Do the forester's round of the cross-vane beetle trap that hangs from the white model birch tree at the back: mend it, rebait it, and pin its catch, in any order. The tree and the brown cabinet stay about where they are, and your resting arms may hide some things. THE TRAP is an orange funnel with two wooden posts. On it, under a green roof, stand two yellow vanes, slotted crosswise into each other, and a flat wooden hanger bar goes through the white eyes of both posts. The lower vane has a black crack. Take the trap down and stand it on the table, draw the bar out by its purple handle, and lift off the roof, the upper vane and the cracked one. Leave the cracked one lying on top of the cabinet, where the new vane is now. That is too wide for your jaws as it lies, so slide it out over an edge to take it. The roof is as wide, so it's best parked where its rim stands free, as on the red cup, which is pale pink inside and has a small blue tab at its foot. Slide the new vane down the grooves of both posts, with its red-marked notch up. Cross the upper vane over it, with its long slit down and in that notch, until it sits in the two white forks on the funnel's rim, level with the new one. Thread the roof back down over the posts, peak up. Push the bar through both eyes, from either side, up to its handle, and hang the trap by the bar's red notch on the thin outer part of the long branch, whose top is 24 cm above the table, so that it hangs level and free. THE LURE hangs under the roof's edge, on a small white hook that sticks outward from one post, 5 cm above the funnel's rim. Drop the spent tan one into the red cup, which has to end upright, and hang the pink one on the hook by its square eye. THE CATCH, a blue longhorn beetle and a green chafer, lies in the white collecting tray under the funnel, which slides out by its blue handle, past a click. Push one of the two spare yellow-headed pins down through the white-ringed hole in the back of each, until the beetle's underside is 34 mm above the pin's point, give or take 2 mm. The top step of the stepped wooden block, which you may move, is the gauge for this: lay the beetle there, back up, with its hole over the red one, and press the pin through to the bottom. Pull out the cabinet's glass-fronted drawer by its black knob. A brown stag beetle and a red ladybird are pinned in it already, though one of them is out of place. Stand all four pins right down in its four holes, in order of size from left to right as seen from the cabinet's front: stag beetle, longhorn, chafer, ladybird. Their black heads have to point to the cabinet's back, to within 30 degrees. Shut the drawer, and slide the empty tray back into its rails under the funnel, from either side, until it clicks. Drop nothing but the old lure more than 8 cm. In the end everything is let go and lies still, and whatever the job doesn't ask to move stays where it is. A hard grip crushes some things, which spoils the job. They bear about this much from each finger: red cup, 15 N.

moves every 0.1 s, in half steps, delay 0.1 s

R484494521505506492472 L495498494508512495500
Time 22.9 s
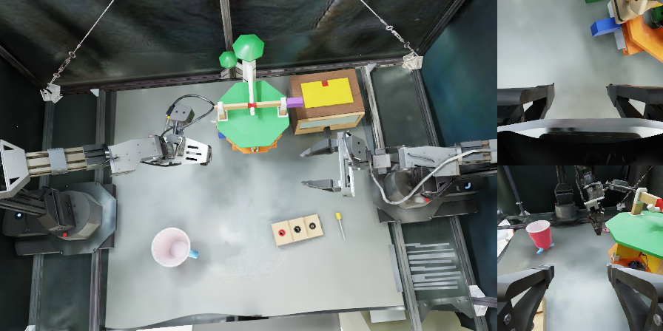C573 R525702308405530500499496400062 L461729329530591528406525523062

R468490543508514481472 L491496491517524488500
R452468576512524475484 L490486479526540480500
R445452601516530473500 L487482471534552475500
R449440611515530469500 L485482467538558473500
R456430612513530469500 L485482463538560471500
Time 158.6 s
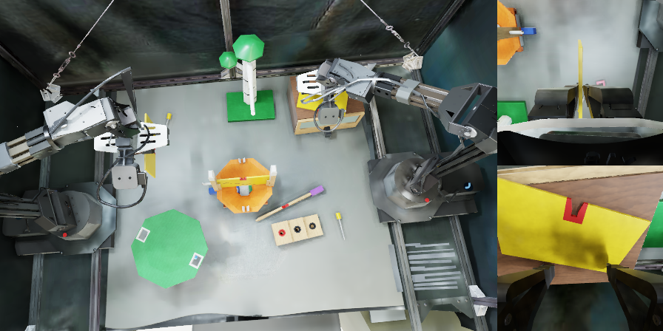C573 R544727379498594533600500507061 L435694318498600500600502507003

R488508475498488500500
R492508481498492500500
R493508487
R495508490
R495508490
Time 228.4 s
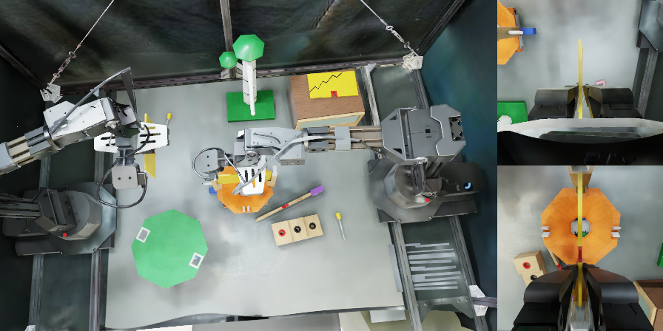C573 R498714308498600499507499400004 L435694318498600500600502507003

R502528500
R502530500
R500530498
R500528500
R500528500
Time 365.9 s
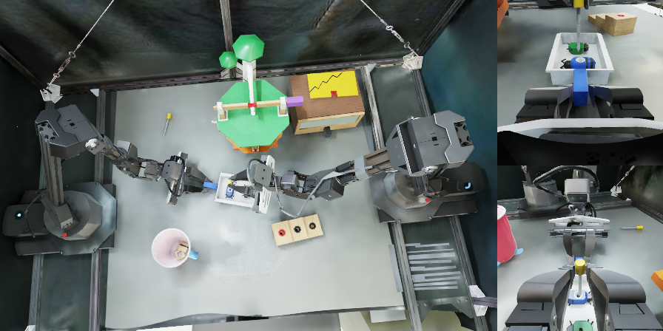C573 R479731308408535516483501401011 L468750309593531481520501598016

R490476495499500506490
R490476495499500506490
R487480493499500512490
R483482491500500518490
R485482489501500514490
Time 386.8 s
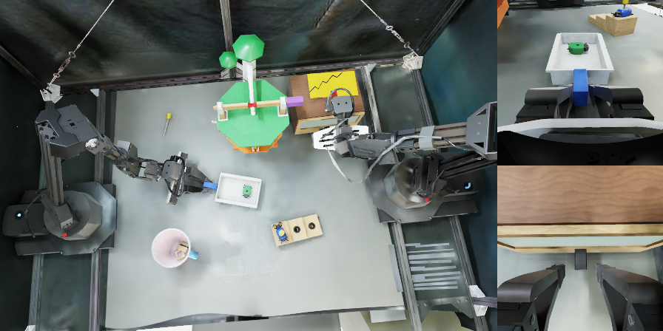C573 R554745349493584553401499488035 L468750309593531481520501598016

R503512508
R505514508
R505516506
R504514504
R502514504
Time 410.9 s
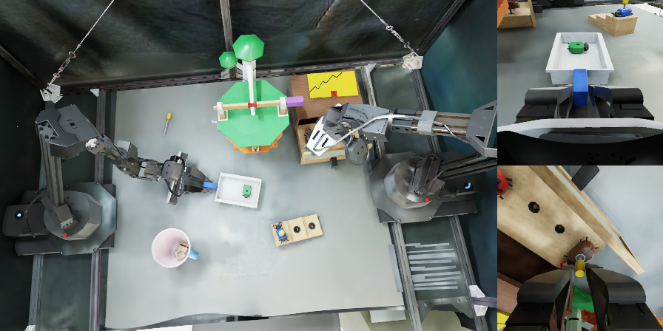C573 R539736343483598514561500579011 L468750309593531481520501598016

R506516497
R500500500500500500490
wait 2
R502504498
R502504498500500500519 L500500500500500500514
R500502498500500500519 L500500500500500500513
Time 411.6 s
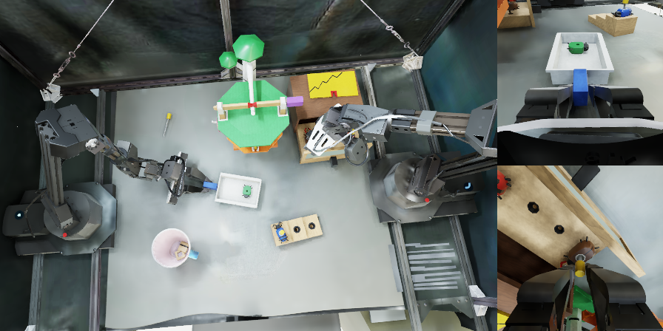C573 R538736343483597515561499580014 L467750309593531481520501598017

R500502498500500500515 L500500500500500500510
hold
L502494500
hold
L502496500
L502496502
L502494500
L502494500
L502494500
R506478495 L502494500
R509454493 L502494502
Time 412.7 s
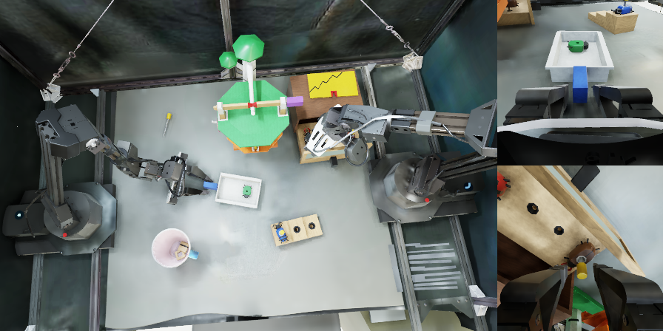C573 R539736343483597515560499580029 L467751309593532481520501598027

R493436487 L478488506
R469424487498502502500 L455478510
R439432463496500500500 L449474539500488496500
R423442440494498501500 L451474562497478494500
R426468410492494497500 L458478590495464494500
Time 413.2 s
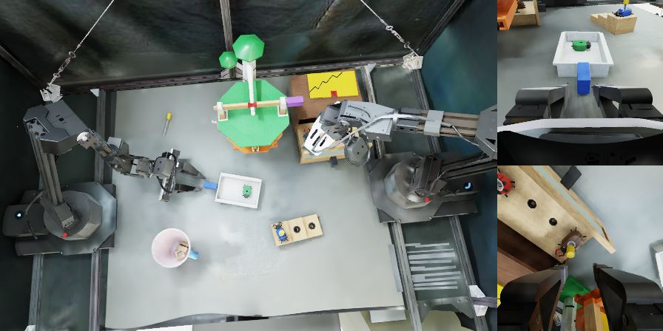C573 R534725338485598513561499579029 L461748313594531484517501599027

R441486395489492493500 L462482612495452494500
R456500383489490491500 L463486624494442505500
R466506383489490491500 L463490630493438513500
R470504380491492489500 L465494631488436525500
R469498378491492489500 L468498635485434533500
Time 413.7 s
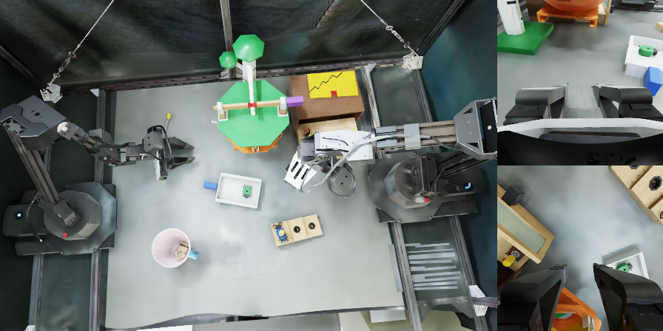C573 R524726311493600504557500582029 L453747341590538522473507596027

R463490379493494491500 L475492631483434540500
R459482379493496493500 L482492618478438544500
R462482385495496492500 L485488604472444547500
R468484390495494494500 L484486594468446547500
R480492407496496496500 L477482580466450549500
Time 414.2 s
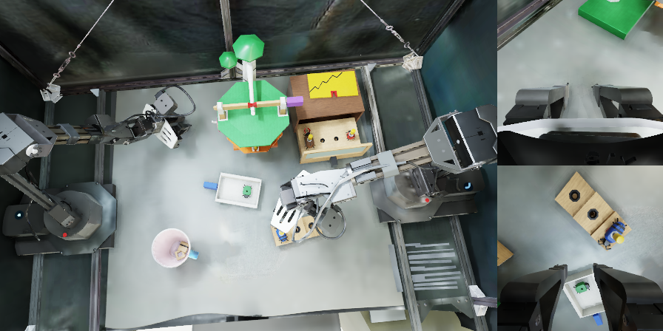C573 R518726288501600501554498584029 L447749364556569545433505574027

R487498425496496496500 L474480567464452549500
R490508451 L471482541458452548500
R491516471 L470480525456454546500
R491520485 L474474504454456544500
R491522491 L473470490451456542500
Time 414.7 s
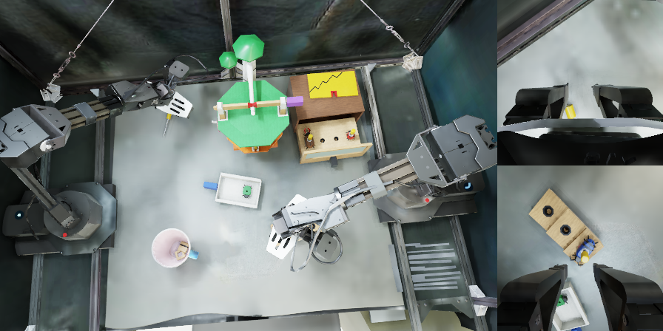C573 R516729275504600500551497586029 L438748375507595531411492544027

R496514496 L480466480455462536500
R502504496 L488464475460468530500
R500496496 L494478480472478521500
R500494498 L495494484481482514500
R500494496 L498510498493490507500
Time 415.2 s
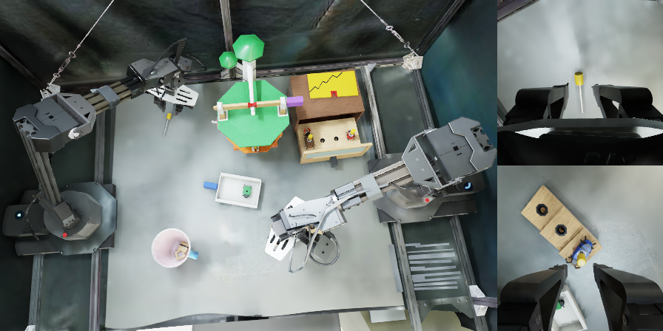C573 R516732275504600500551498586029 L433746368476597496406478526027

R500494498 L499520506
R500494498 L501510510
R500494498 L501500512
R500494498 L499494508
R502494498 L499492508
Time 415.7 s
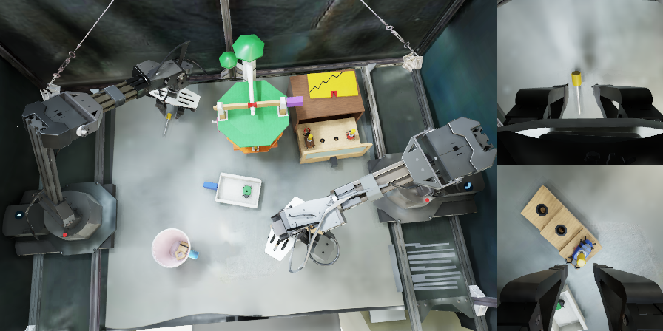C573 R516732275504600500551498586029 L433749368475597494406477525027

R500494496 L499492510
R500492496 L499492510
R500492496 L499492508
R500494498 L499492510
R500494498 L499492508
R500492496 L499490510
R500492496 L499492508
R500492496 L499492508
R500492496 L499492510
R500494496 L499492508
R500492496 L499492508
R500494498 L499492510
R500492498 L499492508
R500494496 L499492508
R500492496 L499492508
R500492496 L501492506
R500492496 L501492508
R498492498 L501492508
R500492496 L501492508
R500492496 L503492506
R500494496 L501492508
R502498496 L503492506
R504504496 L503492506
R504506498496502500500 L503492506
R504510498 L503492506
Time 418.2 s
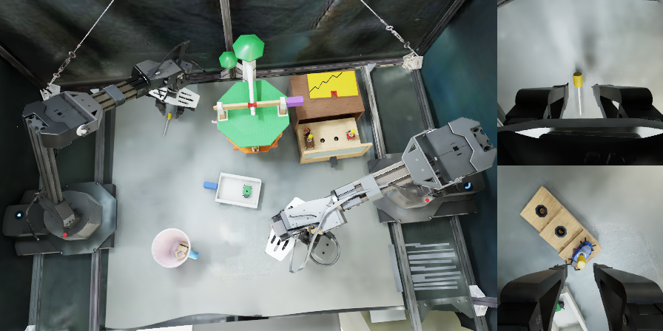C573 R516733275504600500552498586029 L433749368475597494406477524027

R502510498 L503492506
R500510500 L503494506
R498510500 L500494502
R498512500498500502500 L500496502
R496510500 L500494504
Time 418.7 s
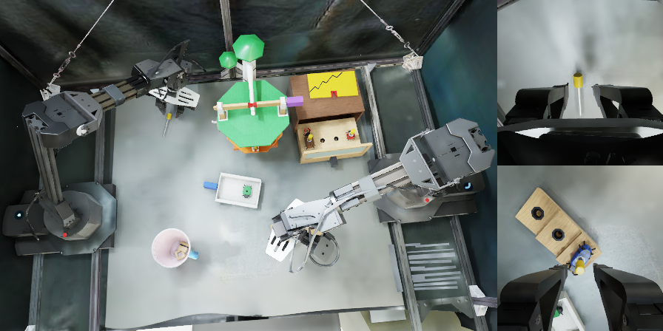C573 R516736274503600499552499585029 L433749369475597495406477524027

R498504500 L500496502
hold
L502496502
L502494502
L500496502
L502496502
L502496502
L502496502
L502496502
L500496502
L502496502
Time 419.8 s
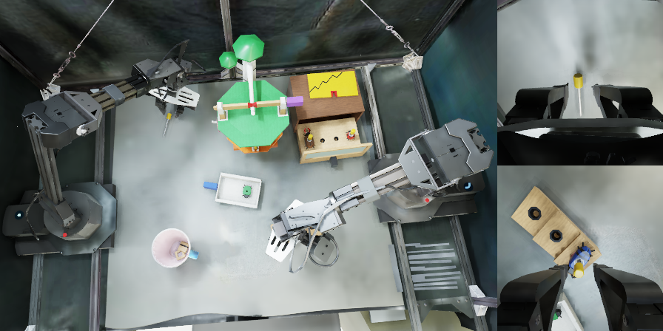C573 R516737274503600498552500585029 L433749369475597495406477523027

hold
hold
L502496500
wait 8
R500500502500500500470
R498500500500500500470
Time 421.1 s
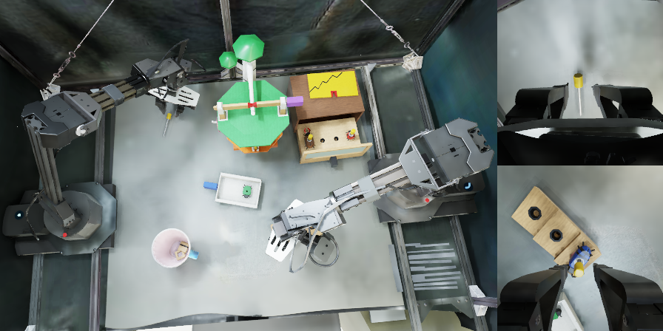C573 R516737274503600498552500585023 L433748369476597495405477523027

R500500500500500500484
R500500500500500500488
R500500500500500500489
R500500498500500500489
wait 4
R500480500
R502460500
R498440498
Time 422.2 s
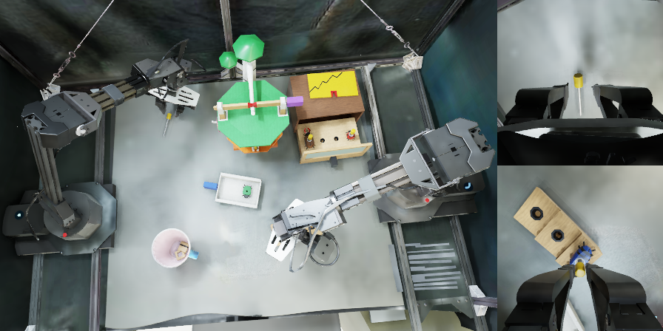C573 R517736274503600498552500585011 L433748369476597495405477523027

R496434496
R494432505
R495432512
R501450540500504502490
R504464564500508502490
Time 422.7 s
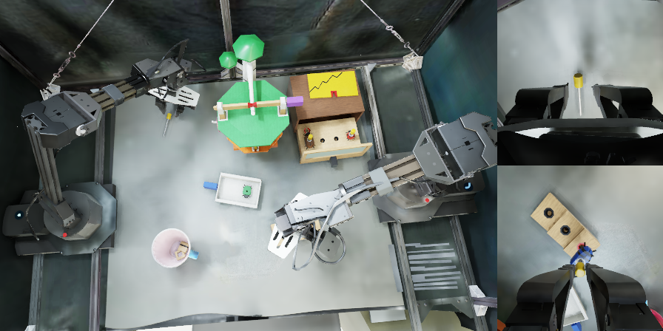C573 R517722277503600498552500585011 L433748369476597495405477523027

R506478566500508500490
R512484571500508498490
R516484573500508498490
R517482577502508498490
R517478577502508498490
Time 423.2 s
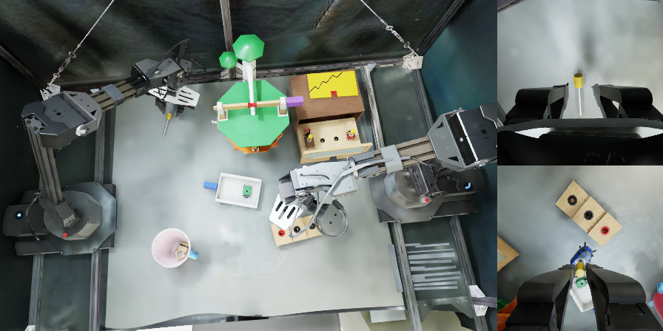C573 R519717293503600497558501581011 L433748369476597495405477523027

R519476577500508498490
R519476579500510498490
R523476576500510498490
R526478574502508498490
R528478572502508498490
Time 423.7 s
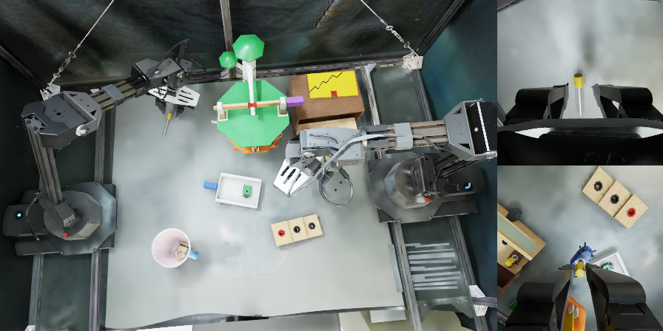C573 R523711309502600497563501578011 L433748369476597495405477523027

R534484573502508498490
R540486573500508498490
R542488573500508498490
R548494568500510498490
R552500566502510498490
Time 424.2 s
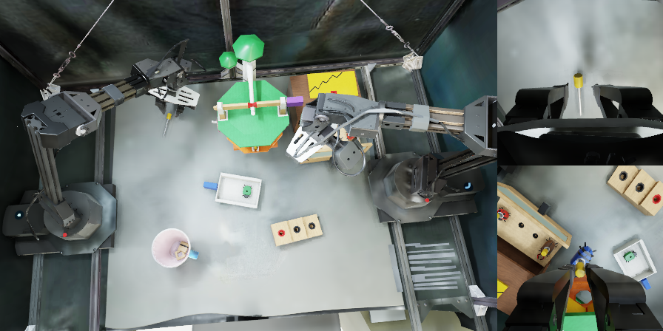C573 R532706326502600497568501573011 L433748369476597495405477523027

R554504562500510498490
R557512557500510496490
R561522557500510496490
R556526549500508496490
R546540540500508496490
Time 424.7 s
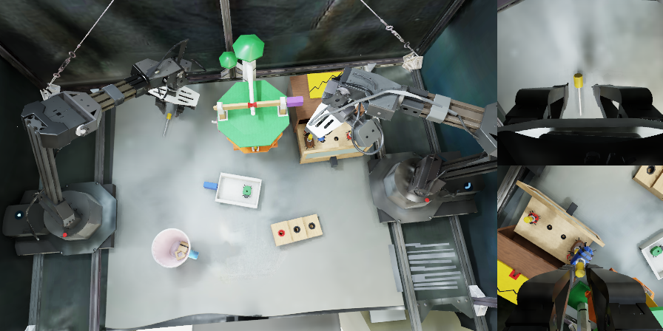C573 R544708339502600498573501568011 L433748369476597495405477523027

R535546531500508496490
R524542522500504496490
R515538515
R511536509500502496490
R507530507
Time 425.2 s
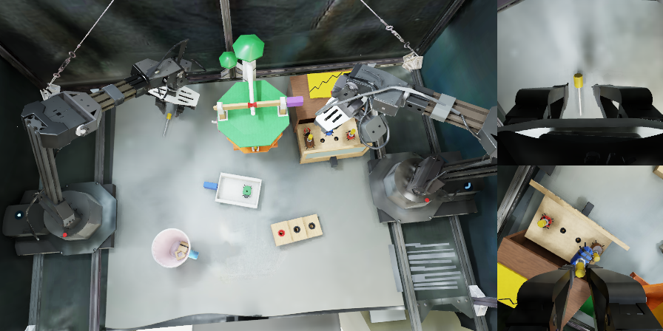C573 R549714343502600498576500565011 L433748369476597495405477523027

R504530504
R504530504
R504532502
R504524504
R502524502
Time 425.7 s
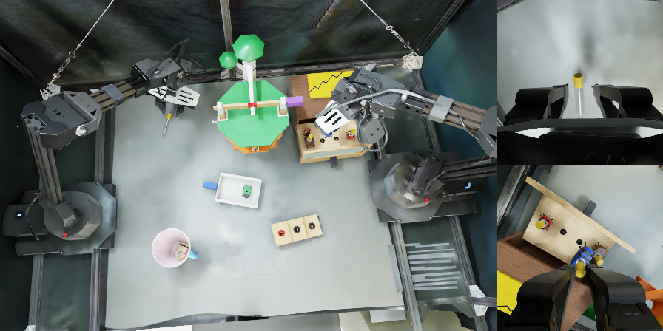C573 R550718344501600498576500565011 L433748369476597495405477523027

R504526502
R504528502
R502526502
R502520502
R502516502
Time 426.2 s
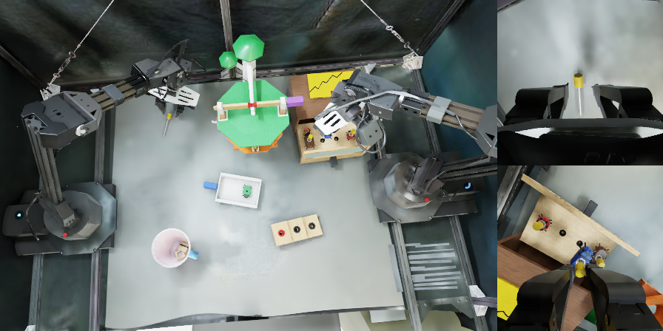C573 R550721344501600498576500565011 L433748369476597495405477523027

R504514502
R504514500
R504512500
R502512502
R502512502
R502512502
R502510502
R502512502
R502508500
R502506500
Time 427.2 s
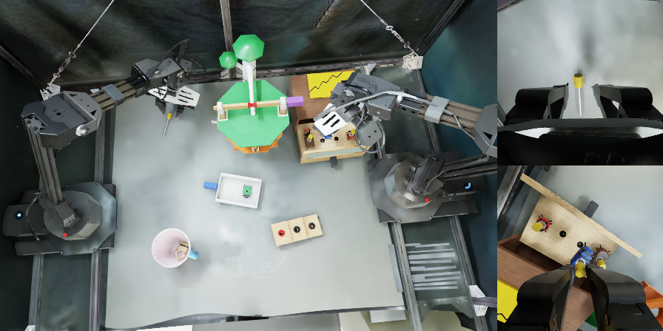C573 R550722344502600498576500565011 L433748369476597495405477523027

R502506502
R502508500
R502506500
R502506500
R502506502
R502506502
R502506500
R502506502
R502506502
R502508500
R502506502
R502506502
R502506502
R502512500498498496490
R504518500495496494490
R504520500495496494490
R504522500496496496490
R502522500496494496490
R502520500496496496490
R502522500498496496490
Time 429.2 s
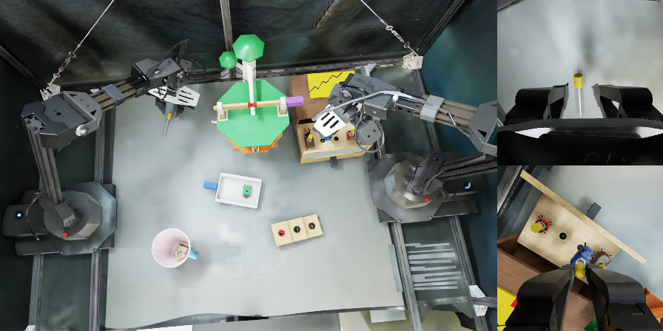C573 R550725344504600495574500568011 L433748369476597495405477523027

R502522500498496496490
R502522500496496496490
R502520500
R504520500
R502520502
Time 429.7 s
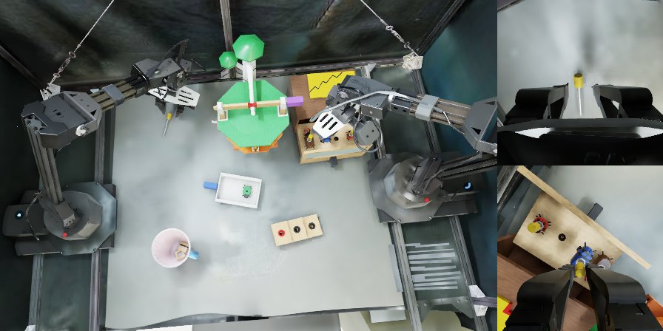C573 R550728344505600494572501569011 L433748369476597495405477523027

R502520500
R502518500
R502518498
R502518500
R504520500
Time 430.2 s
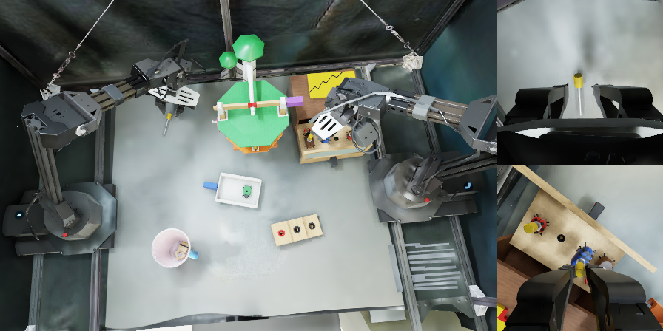C573 R550731344505600494572501569011 L433748369476597495405477523027

R504522498
R504524498
R506522497498498496490
R506522497
R506524497
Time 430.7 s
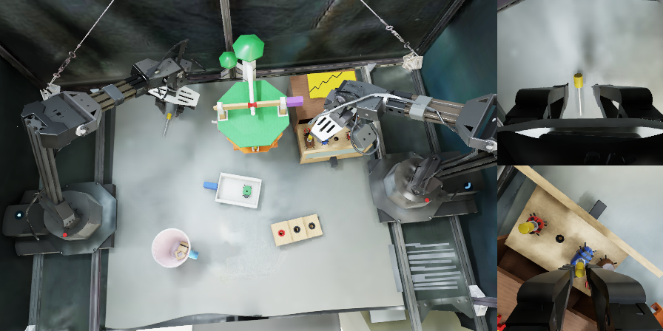C573 R550734344504600494572501570011 L433748369476597495405477523027

R506520497
R506520497
R506524497
R506522497
R500500500500500500490
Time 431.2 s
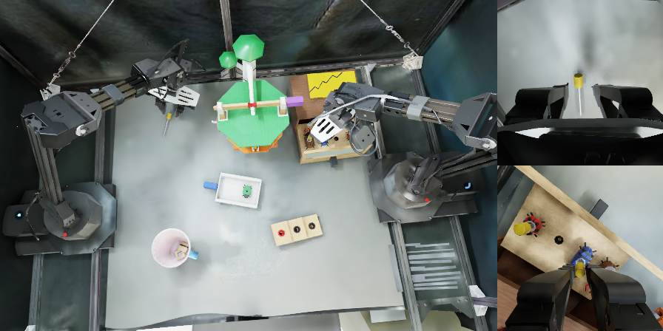C573 R550736345504600495572501570011 L433748369476597495405477523027

R500500500
R502504498
R502504498
R502504498500500498519
R502504498500500498519
R502504498500500498514
R502504498
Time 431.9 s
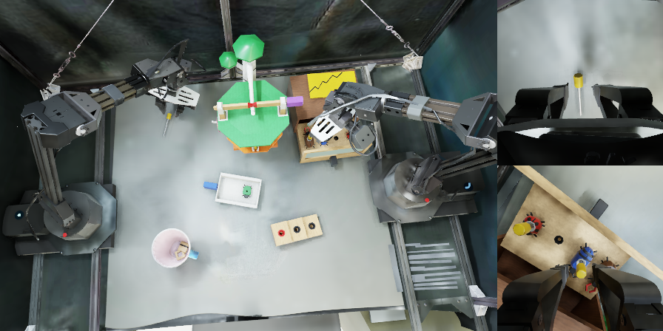C573 R550736345504600495572501569029 L433748369476597495405477523027

R502504498
R502504498
R502504500
R502504500
R502504498
R502504498
R502504498
R502480500
R502456500
R478438496506510503500
R455432490513520509500
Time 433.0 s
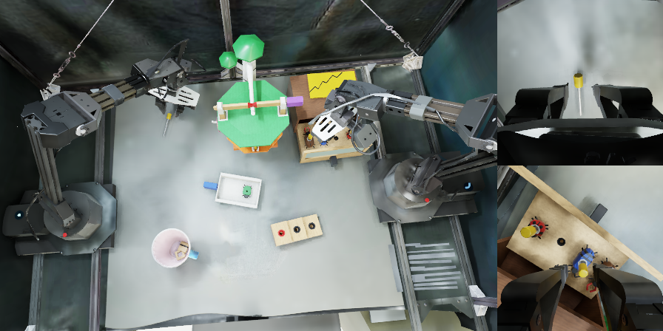C573 R550731344505600495574500567029 L433748369476597495405477523027

R425438464515528513500
R409446444517532513500
R403462422515532511500
R406476410513528507500
R406494410510528503500
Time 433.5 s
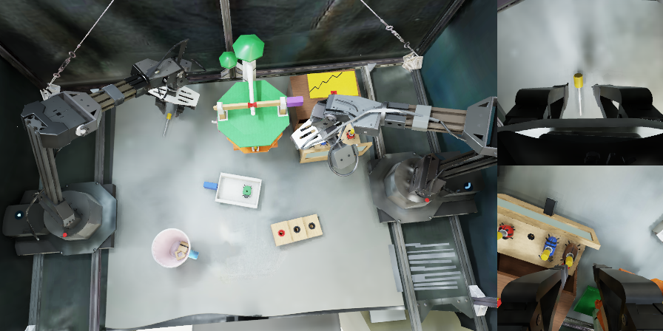C573 R533722332498600506590499544029 L433748369476597495405477523027

R406506414512530501500
R401522424514532499500
R396532431516534501500
R393542441518536502500
R391546447518538502500
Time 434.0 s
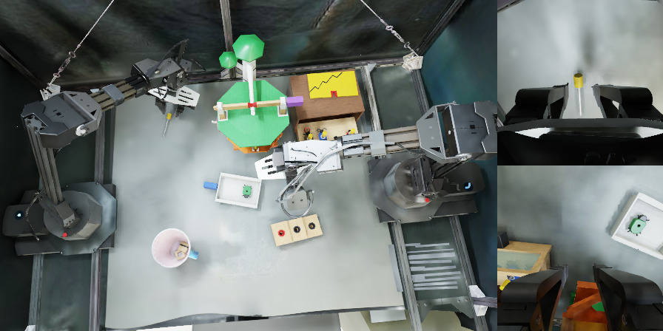C573 R515727317502599516598495518029 L433748369476597495405477523027

R397546449518536504500
R403540450519534506500
R426536456515528507500
R443528463511520507500
R460524477507512507500
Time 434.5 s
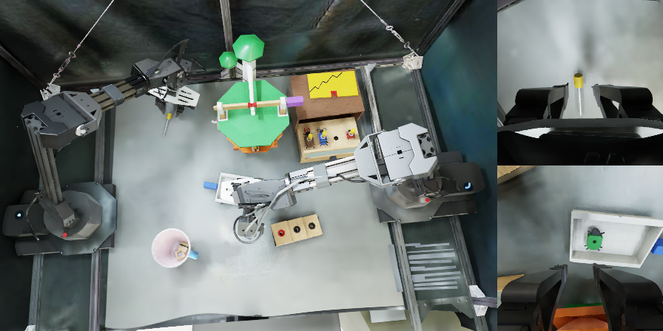C573 R497739307507596528599496489029 L433748369476597495405477523027

R475524486505506506500
R481522494
R486524497
R488510497
R492502497
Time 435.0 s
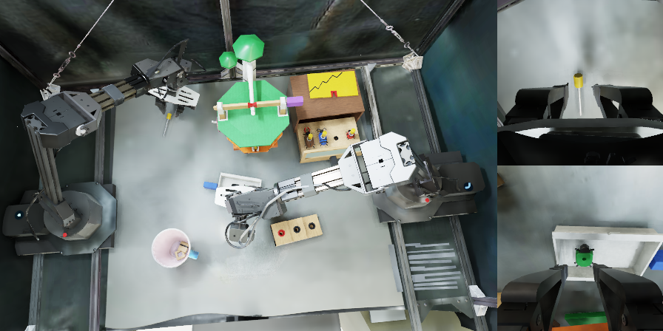C573 R493747306507595531599498485029 L433748369476597495405477523027

R496496498
R496494498
R496494498
R496494496
R496494496
R496492496
R496492498
R496492498
R496492498
R496492496
R496494498
R496492498
R496492498
R496492496
R498494496
R498494498
R496494498
R498494498
R496494496
R498494498
R498494498
R498494498
R496494496
R498500500500500502506
R498506504500500502506
R498508504
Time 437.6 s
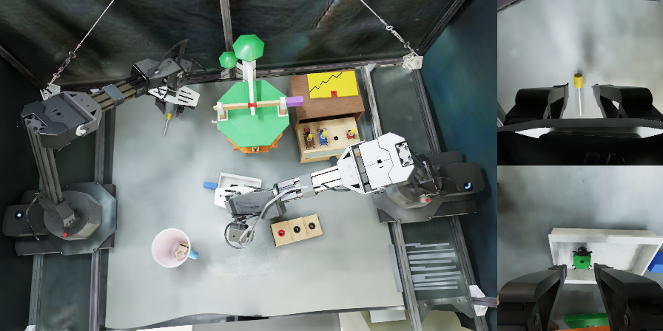C573 R493747306506595531599499485032 L433748369476597495405477523027

R501512506
R503516508
R505518512
R503522510
R503524510
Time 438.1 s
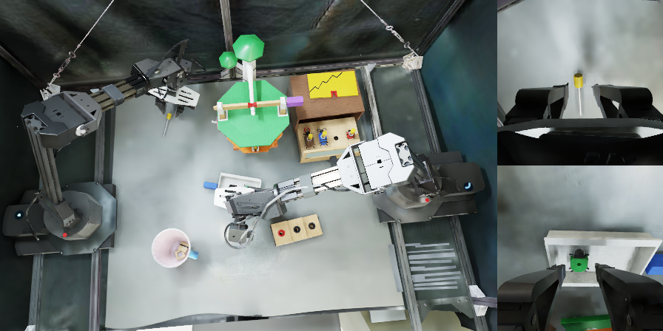C573 R492749306504595531599501486034 L433748369476597495405477523027

R505524514
R505516512
R505514510
R505512510 L496506498
R505510510 L494510497498498500500
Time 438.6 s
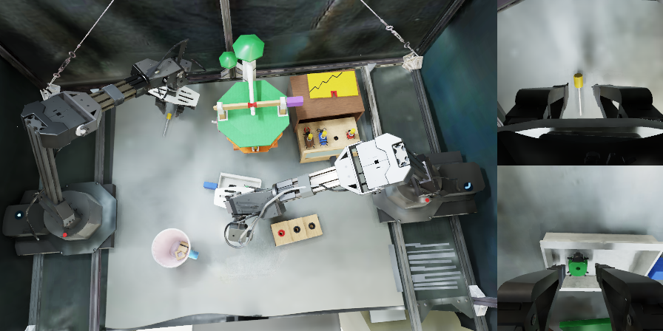C573 R492750306504595531599500486034 L433748369476597495405477523027

R505510508 L494510497
R505510508 L492514497
R505506508 L490518497
R505506506 L492516497
R504506504 L490518499
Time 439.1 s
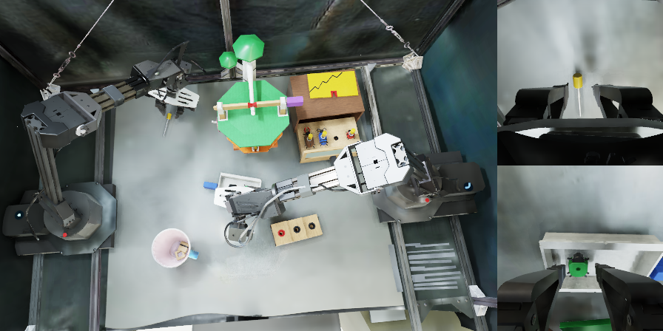C573 R492751307504595531599500486034 L433750369476597495405478524027

R505506506 L488522499498496502500
R504506504 L488520499
R504506504 L488522499
R505506506 L488524499
R502504504 L488522499
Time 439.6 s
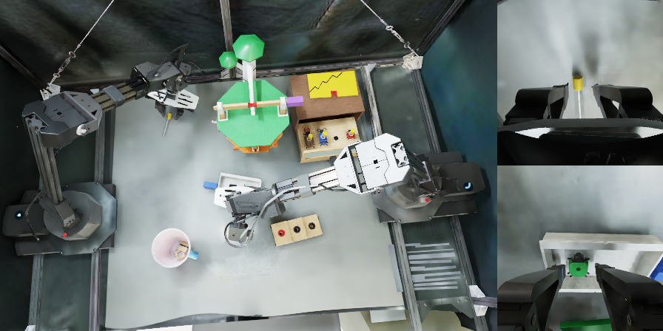C573 R492751307504595531599500486034 L432752368476597495405478523027

R502504504 L488524499
R500502504 L488524499
L488524501
R500500500 L500500500500500500500
R500500500 L500500500
L498500498
hold
R500504502 L496502496500498496500
R502508504 L492502495499498492500
